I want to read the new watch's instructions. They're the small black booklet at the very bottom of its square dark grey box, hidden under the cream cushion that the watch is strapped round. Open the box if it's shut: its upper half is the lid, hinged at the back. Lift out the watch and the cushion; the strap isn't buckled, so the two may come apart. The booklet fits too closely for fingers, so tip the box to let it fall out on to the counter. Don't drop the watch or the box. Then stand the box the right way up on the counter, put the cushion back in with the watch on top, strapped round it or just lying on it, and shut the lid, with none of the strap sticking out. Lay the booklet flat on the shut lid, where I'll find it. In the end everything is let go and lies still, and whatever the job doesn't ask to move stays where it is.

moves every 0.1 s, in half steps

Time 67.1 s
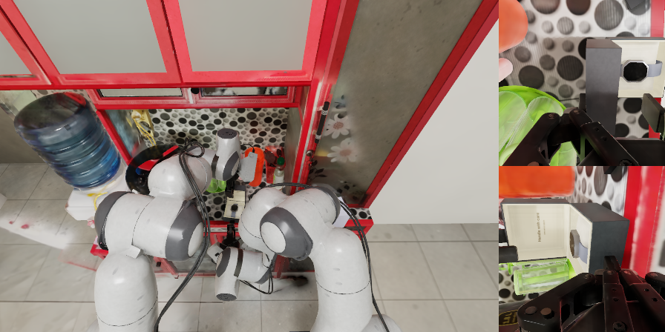C551 R478763383499531595501595469000e529633319 L478740406499600497487497401061e449618307

L489486415506502498500
R496504472 L487504415506502498500
R490510443 L487518415506502498500
R493508419500498500515 L489534425
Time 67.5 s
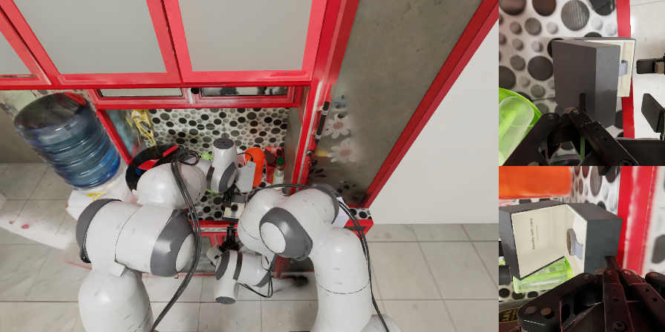C551 R478763379499532595500595468001e529633319 L476740393500600498486498401061e447612299

R500502408500494500515 L490542433
R521484417502486500540 L493548449
R541466428502480500535 L496548462
R556450439502474500540 L500544476506500500500
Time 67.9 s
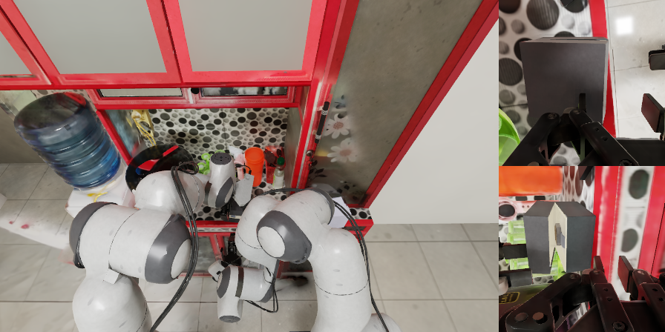C551 R480764366495532594502595468026e527632317 L474748384499600497486497401061e446610296

R562434446502468500540 L501542486506500500500
R548442465502476500540 L504528498506500498500
R531456480502484500539 L505518508506502498500
R511472491500488500530 L505510516506502498500
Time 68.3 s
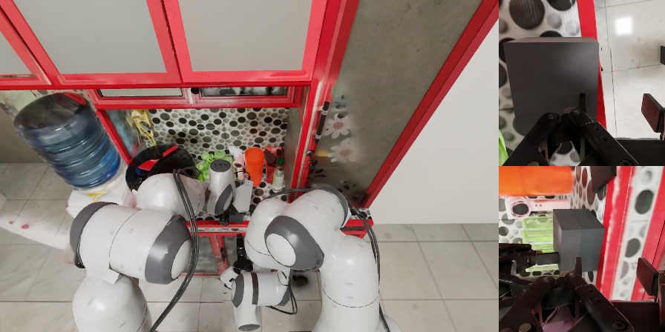C551 R487758361487530595505595470064e531624311 L474751380499600497487497401061e447610296

R498484496498490502521 L507508518506502498500
R494492498496492502511 L507508518506502498500
R494494500496492502500 L507508518506502498500
R498494502496494500500 L525484518504494498506
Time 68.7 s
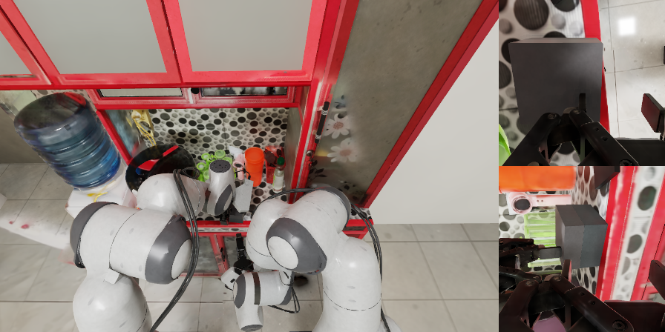C551 R486757360484530594505595470080e532622310 L474751381500600499487499401061e447611296

R502496502 L541460517502488498506
R504498502 L547452517502486498500
L565458518500478498508
L577472517498468496508
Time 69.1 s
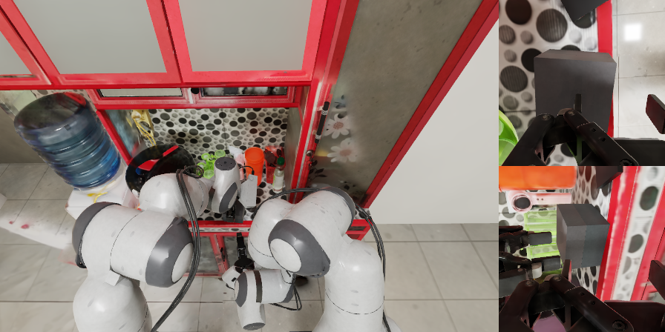C551 R487756360483531593506595469080e533621308 L480748384501600502493502400068e448610296

L565482512496470498507
L575492515494466496500
L581500521494460496500
L569504520494466496500
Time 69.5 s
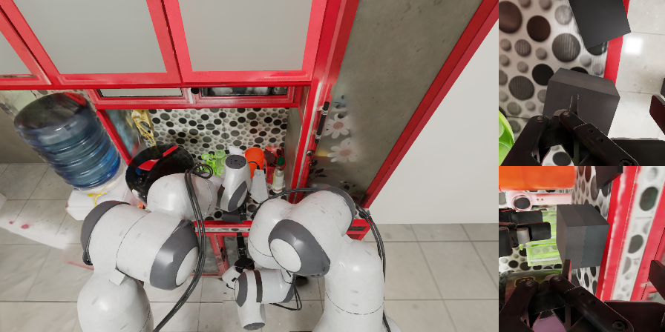C551 R487756360483531593506595469080e533621308 L492745386503600505512504401075e451611296

L577506523492464496509
L585506525492462494509
Re490502497 L571504522492468496506
Re490502497 L577512525494466496500
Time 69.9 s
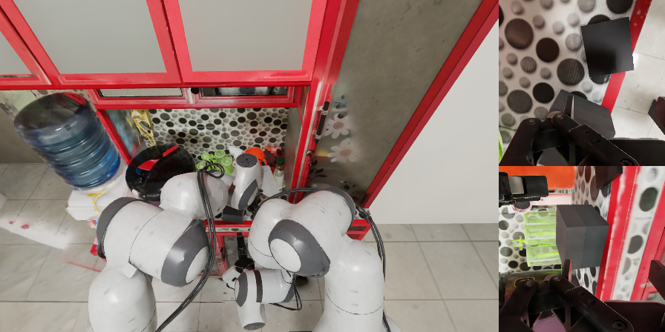C551 R487756361483531593506595469080e533621308 L502746389506600505529503404084e455614299

R496502500 L581520525494462496500
R494500500 L567520522494468496500
R494500502 L549546519494476498500
L529564518494484498500
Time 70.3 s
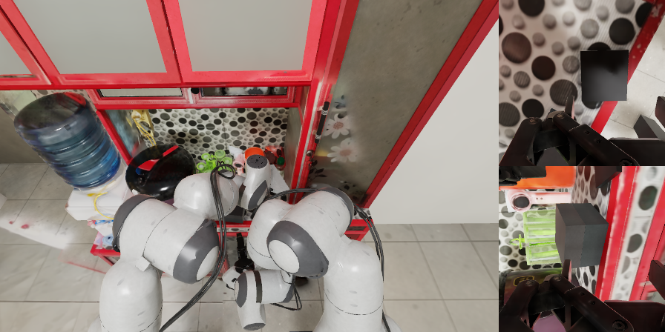C551 R487757360483531593506595469080e532621308 L511748390507600505541502409083e459617302

L517572519496490500500
L513570519498492500500
L513560519
L513550517
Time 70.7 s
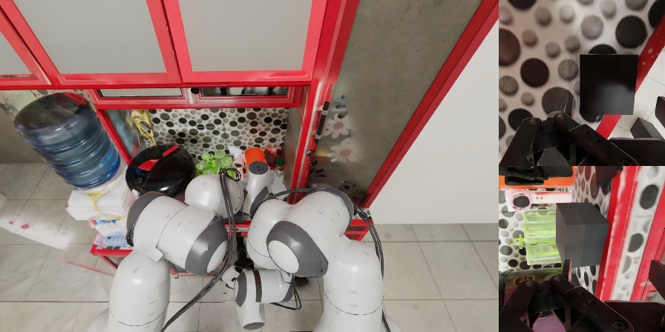C551 R486757361483531593506595469080e532621308 L511760390506600504544501410083e463623307

L513532515
L511526515
L511520515
L509520513
